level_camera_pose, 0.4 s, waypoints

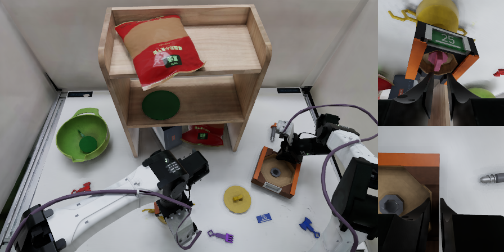R 347 779 405, -64 71 30, 43 0 90, 12. L -55 689 220, -2 100 -1, -87 -2 -49, 19. Camera 831, 1 83 56, 100 -2 0
R587695351436571530543500590012 L486672305498600499413498451019

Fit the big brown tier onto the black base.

R587695351436571530543500590000 L488671305500600501405501469019
